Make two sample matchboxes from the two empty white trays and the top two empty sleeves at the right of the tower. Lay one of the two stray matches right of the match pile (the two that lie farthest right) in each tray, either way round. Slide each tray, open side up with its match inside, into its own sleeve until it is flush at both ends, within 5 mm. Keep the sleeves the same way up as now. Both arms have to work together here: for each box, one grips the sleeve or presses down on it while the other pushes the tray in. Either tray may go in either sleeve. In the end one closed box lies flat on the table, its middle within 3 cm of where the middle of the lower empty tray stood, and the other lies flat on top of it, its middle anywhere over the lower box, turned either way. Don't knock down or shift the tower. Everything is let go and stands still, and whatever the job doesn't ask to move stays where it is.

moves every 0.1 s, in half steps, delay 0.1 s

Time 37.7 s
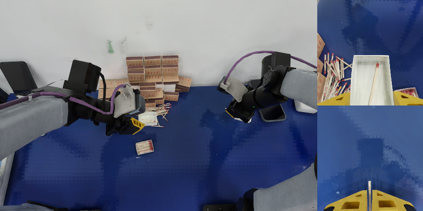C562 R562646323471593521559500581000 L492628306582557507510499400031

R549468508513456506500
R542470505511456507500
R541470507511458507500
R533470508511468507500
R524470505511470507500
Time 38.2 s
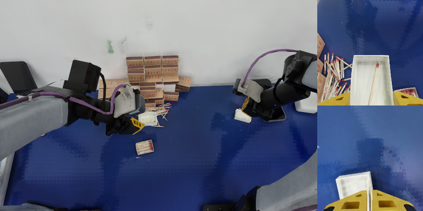C562 R574645322468593516541499591000 L492628306582557507510499400031

R519472506511472509500
R521474509509476509500
R519474508509480509500
R515474510509482507500
R511474509509486507500
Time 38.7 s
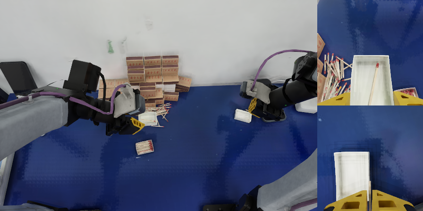C562 R579645321465593512529499596000 L492628306582557507510499400031

R511480511509488507500
R509486511509490507500
R509488511509492507500
R506484513509494507500
R506480515509496507500
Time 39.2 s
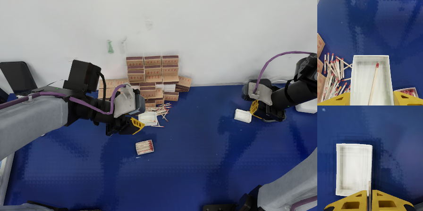C562 R580646321464593510524499597000 L492628306582557507510499400031

R504478517509496507500
R504478517509498507500
R504478517509498507500
R504478517509498507500
R502480512507498507500
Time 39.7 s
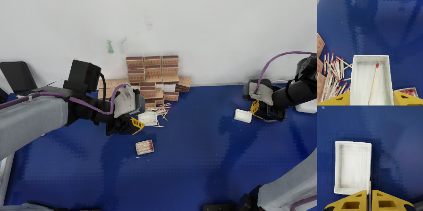C562 R581646321464593511523497597000 L492628306582557507510499400031

R497486506503498506500
R494494501
R496498499
hold
hold
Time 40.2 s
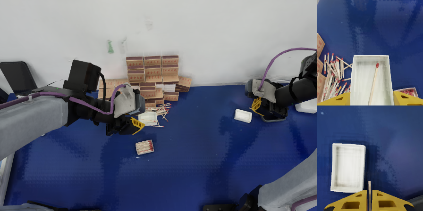C562 R581644322461591513522496597000 L492628306582557507510499400031

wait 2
R491500495
R481500490500498498500
R476500485
R478500485
R479494489504498497500
R482488496507498495500
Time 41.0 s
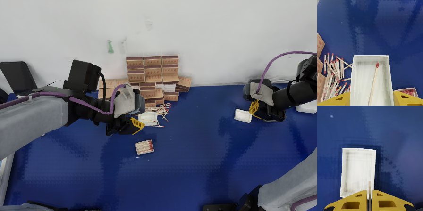C562 R578645320459591510521499598000 L492628306582557507510499400031

R480486495509498493500
R480486497509498493500
R480488497509498493500
R488490502509500493500
R491492505509500495500
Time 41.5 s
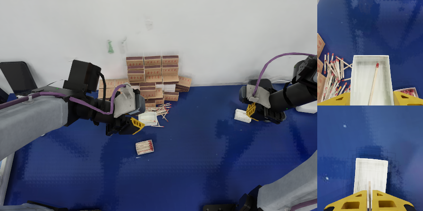C562 R575644318459591509519499598000 L492628306582557507510499400031

R495492507509502495500
R497492508509502495500
R497492508509502495500
R497492508509502495500
R497492508507502495500
R499494506504502497500
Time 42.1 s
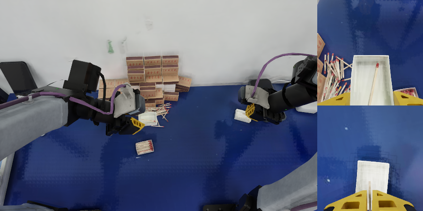C562 R575644318460591511519497598000 L492628306582557507510499400031

hold
hold
hold
hold
hold
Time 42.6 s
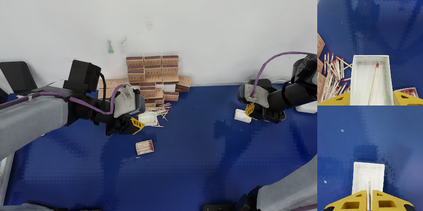C562 R574643319461591512520495598000 L492628306582557507510499400031

R488502500500496500500
R480504501498492500500
R475504503498490500500
R486508502498494500500
R496514501496498501500
R500520500494500503500
R500526498492500503500
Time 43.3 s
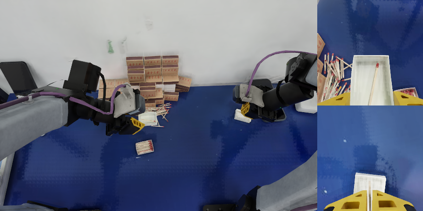C562 R571644319460591511516495599000 L492628306582557507510499400031

R500528498490500503500
R500530498489500505500
R502528500489500505500
R502524502492498503500
R503518504494498501500
R503512506
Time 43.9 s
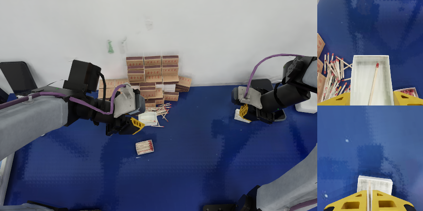C562 R571647318459591507516499599000 L492628306582557507510499400031

R503510506
R503510506
R503510506
R503510504
R502506500
hold
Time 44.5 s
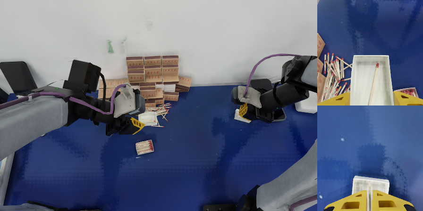C562 R571648319458591506516500599000 L492628306582557507510499400031

hold
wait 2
R501502496
R501502496498500500514
R501502496498500500508
hold
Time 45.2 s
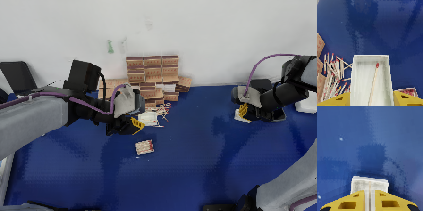C562 R571648319458591506516500599007 L492628306582557507510499400031

hold
hold
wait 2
R498474498
R498448498
R482432496503506506500
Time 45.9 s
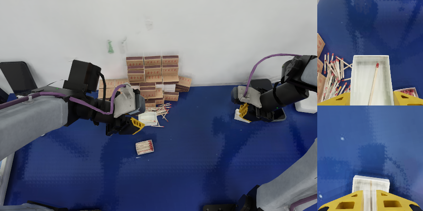C562 R571647319458591505516501599007 L492628306582557507510499400031

R467424494507512511500
R443426489512520520500
R425434488515528528500
R412454497516534536505
R411466517519540541505
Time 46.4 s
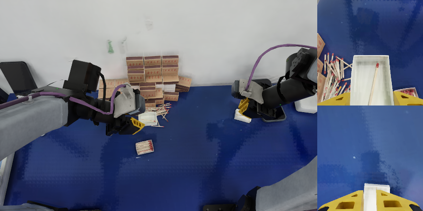C562 R565638317454588510522500598008 L492628306582557507510499400031

R419476550525544541512
R426478573529546542510
R434482592533546542517
R438484605535546541512
R443482612537546541518
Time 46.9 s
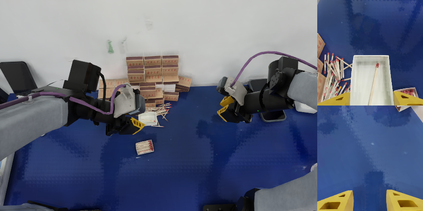C562 R550640321443578526544503590029 L492628306582557507510499400031

R449480614537542541512
R464476596534534535506
R469478585530528532509
R470474575529524528509
R467476566529520526505
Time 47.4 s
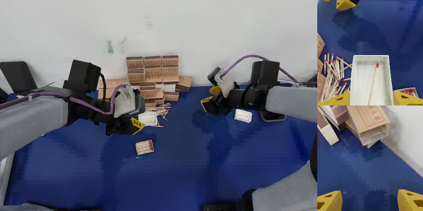C562 R542643334440565546563503578049 L492628306582557507510499400031

R475472551525514521500
R479472542522510515500
R481472536521506511500
R478478529519504508500
R481484524517504506500
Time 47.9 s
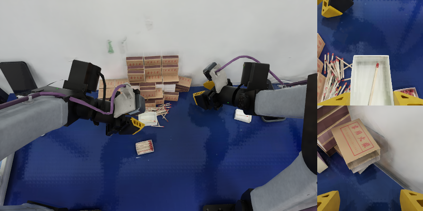C562 R537643340438558554568505573052 L492628306582557507510499400031

R483484522516504504500
R485486522516504504500
R487486523516504504500
R493486521516506504500
R497482520516506502500
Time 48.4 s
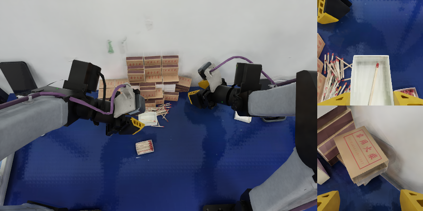C562 R533644342437556554568505573052 L492628306582557507510499400031

R500480516516504502500
R500480514514504502500
R500482512514504502500
R500482512514502502500
R500480512514502502500
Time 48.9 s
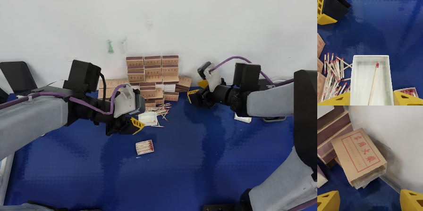C562 R533645342438556555569505572052 L492628306582557507510499400031

R500480514514502500500
R500482514512500500500
R499484510508500499500
R501488508506500501500
R499490504
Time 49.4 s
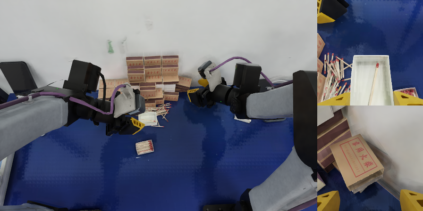C562 R533643344438553558569502572052 L492628306582557507510499400031

R499492504
R500496500
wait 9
R491492505502496500500
R485488508504494499500
R483486510504494499500
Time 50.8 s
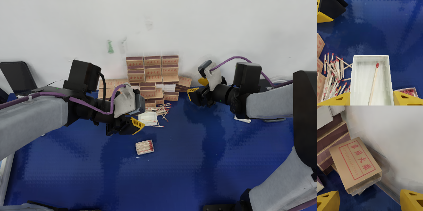C562 R533643344438552559569501572052 L492628306582557507510499400031

R478486511504494499500
R480486514504494499500
R484486516504494499500
R484488518504494499500
R484490516504494501500
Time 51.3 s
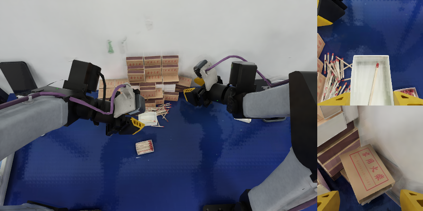C562 R530642344436551557567501574052 L492628306582557507510499400031

R482496514
R488498513
R492498513
R494498513
R496498514
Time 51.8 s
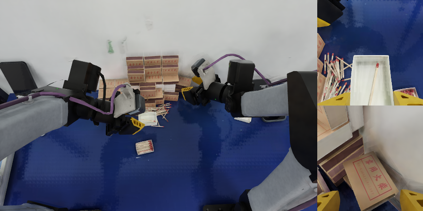C562 R528641344435551556566500576052 L492628306582557507510499400031

R494498513
R497502510
R498510502
R498514498
R499510496
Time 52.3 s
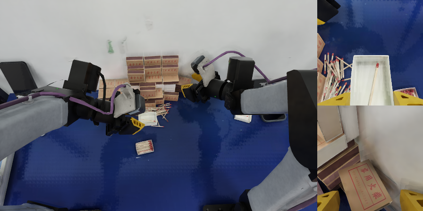C562 R527640346435550557565499576052 L492628306582557507510499400031

R498504498
hold
hold
R498500498500500500494
R500500500500500500494
R500500500500500500487
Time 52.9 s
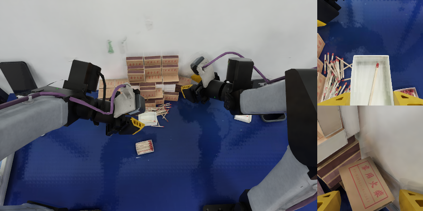C562 R527641346435550556565499576048 L492628306582557507510499400031

R500500500500500500487
R500500500500500500487
R500500500500500500487
R500500500500500500487
R500500500500500500494
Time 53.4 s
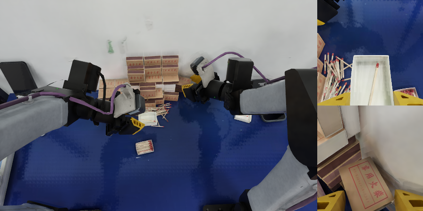C562 R527641346435550556565499576041 L492628306582557507510499400031

R500500500500500500494
R515492494500500500494
R528486489500498500504
R535480462499494504500 L507508505497494496500
R538474438501490506500 L515514508495488491500
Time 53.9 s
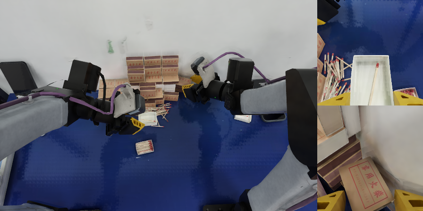C562 R528641346434550556565501576041 L492628306582557507510498400031

R524476410503486508500 L523522511494484487500
R504484392503482510500 L528522518494482483500
R492492388501480510500 L533518524497482479500
R488494392501480510500 L537516525499484480500
R487494399503482510500 L537510523500486482500
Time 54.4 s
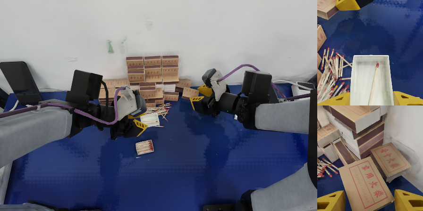C562 R532638331428546552560504580041 L494633307584553513521491403031

R486496407503484510500 L536504521502490484500
R486498420503486508500 L532500520504492488500
R491496442503488506500 L524502517505494491500
R494496451505490505500 L523504513505496495500
R496498455503492504500 L523508511
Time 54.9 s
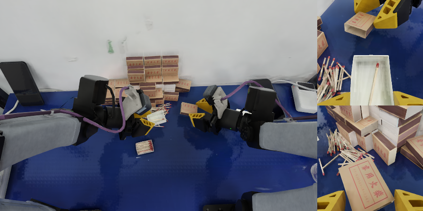C562 R530638318422542547554507584041 L499634309587547517526487404031

R494500453501492504500 L525510509
R495498457503494504500 L523510509
R497498461501494504500 L519510510
R497500461501494504500 L517510510
R497498463502494502500 L519510510
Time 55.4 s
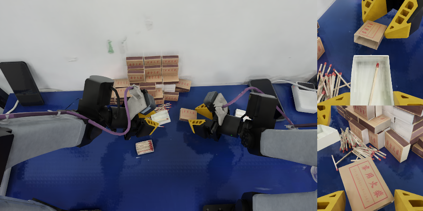C562 R529638314420540545551508585041 L502634309587546517526486404031

R497500461 L519508510
R498500466 L515508510
R500502472 L511506511506498499500
R499504476 L509506511506498499500
R499504476 L509506509
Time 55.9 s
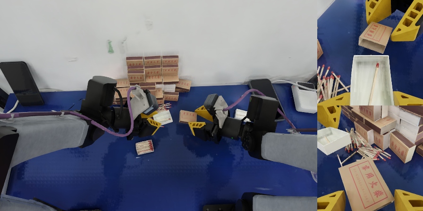C562 R528637312419539544550507586041 L503634309587546517526486404031

R499504476 L509508509
R501504476 L507506507
R500502482 L503504504
R499500490
R499500494
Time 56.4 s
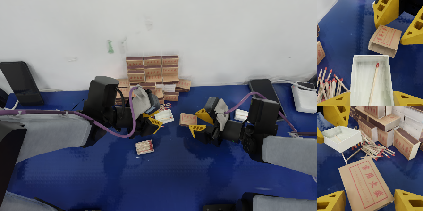C562 R528638309419539544550507586041 L504635310587545519527488404031

hold
hold
hold
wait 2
L509504495498502502500
L515506492498506502500
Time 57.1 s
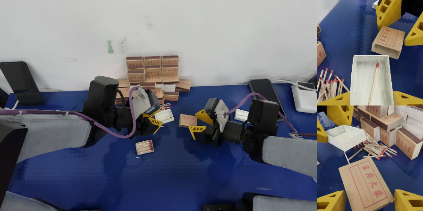C562 R528638308418539543549508587041 L504635310587545519527489404031

L517508492498506502500
L510502499
L511498505500504500500
L515494508
L519494508500504500500
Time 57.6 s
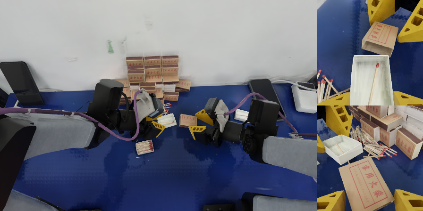C562 R528638308418539543549508587041 L506638307587547515524486404031

L523490513502506498500
L518486516
L512486516
L508484513
L508484513
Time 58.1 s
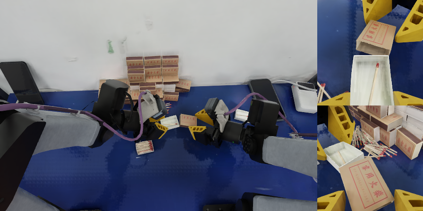C562 R528638308418539543549508587041 L508639307587548512522486403031

L506484513
L507486511
L505488509
L505488507
L503490506
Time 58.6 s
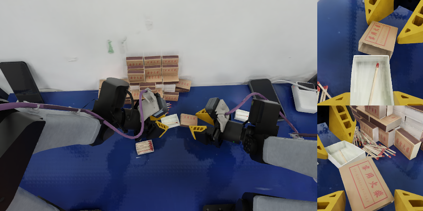C562 R529637309419538544550507586041 L509638308587548512522485404031

L503490506
L503490504
L504492502
L500496498
L497504494
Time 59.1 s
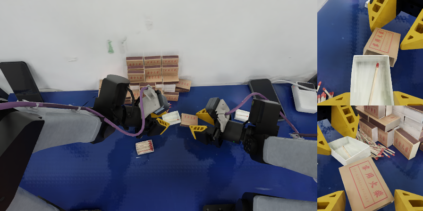C562 R529637309419538544550507586041 L510636310588546513522487403031

L497504492
L497506494
L497506494
L497506494
L497506494
L497506494
L497506494
L497504496
hold
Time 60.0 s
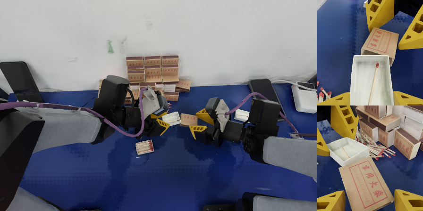C562 R529637309419538544550507586041 L510637309588546513521487403031

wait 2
L500504500502500500500
L500508500506500501500
L500510502508500501500
L501512504508500501500
R500500500501500496500 L502508502507500507500
R500498500499500492500 L502508498504498513500
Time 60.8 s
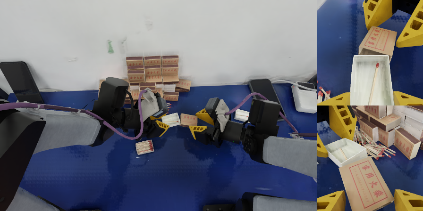C562 R529637309419539543550507586041 L509637308588545513520489403031

R500496500498500488500 L502506496504498517500
R501490504500500482500 L501502494501498520500
R501484510504498482500 L501492494504498519500
R500480514508498483500 L503488494504498519500
R502482516508498485500 L505486493502500516500
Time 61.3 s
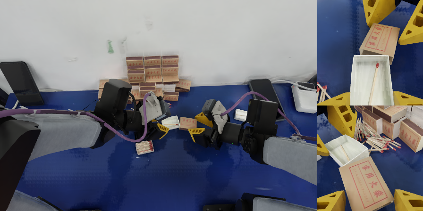C562 R528639307421545541550509586041 L509638307584552514521493402031

R504482517508498485500 L507484491502502514500
R507482521510498485500 L504484501502502512500
R507482523510498487500 L503484504503504510500
R509482525512498487500 L505484507501506508500
R509482523512496487500 L505484507501506506500
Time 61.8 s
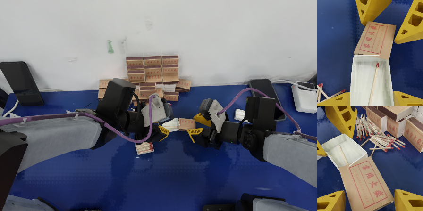C562 R527638306422549538548508588041 L509638305581558513520495402031

R509484523511494489500 L509486507501510504500
R507486523511492491500 L509488507502512502500
R507488523509490493500 L511490509500516502500
R505490521507488495500 L513494508498518500500
R506492519507488495500 L517494508496520499500
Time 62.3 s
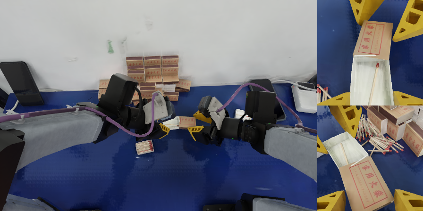C562 R527637308421551535543505590041 L510637307579560511515498401031

R504490515506488497500 L522492505496520498500
R502488512506488499500 L520492505497518496500
R501488508504492501500 L518490502497516496500
R499488506504494502500 L518488502497514496500
R499486506503494504500 L520488505497512496500
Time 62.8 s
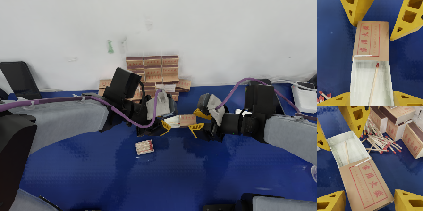C562 R528638309421553531538502592041 L511638308579561506509498400031

R499486508503496504500 L521488507497510494500
R499488508 L518490504497506496500
R499492504 L514492502494506497500
R499494504 L510496501496504498500
R501496504 L510496503
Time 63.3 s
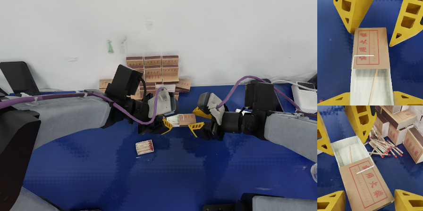C562 R527636310419551530536502593041 L513636309581559503505498400031

R501498504 L508500501
R503500504 L508500503
R503500504 L506500501
L504500501
hold
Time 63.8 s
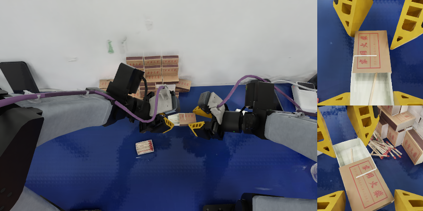C562 R527636310419551530536502593041 L513636309581558502504497400031

hold
hold
hold
hold
hold
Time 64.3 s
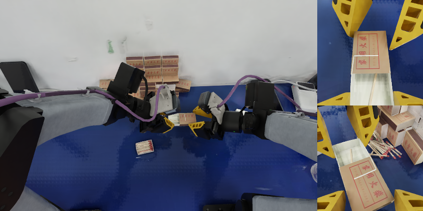C562 R527636310419551530536502593041 L514636309581559501504496400031

L510500499500500502500
L520502501500498502500
L520502503
L512502502
L506500503498496502514
L504500502500496500514
L503500504500496500509
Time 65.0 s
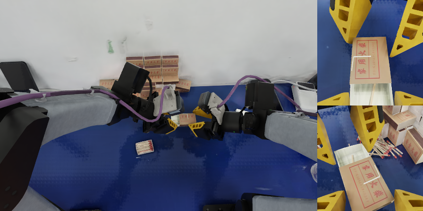C562 R527636310419551530536503593041 L516636309581559500503496400039

L499502506
L499502508
L499502508
L483506508504498499500
L467510508504498497500
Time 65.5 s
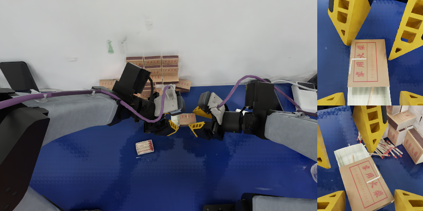C562 R527636310419551530536502593041 L517636309581559500504495400044

L453514504505500495500
L444518499505502491500
L460512495505506493500
L479504489505508493500
L493500489505508495494
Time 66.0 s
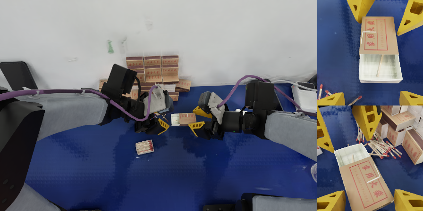C562 R527636310419551530536502593041 L510638311582557503506496400044

L495502489504506497494
L493502489502504496487
L493504489502504496487
L493502491500504498489
L494498497502502498495
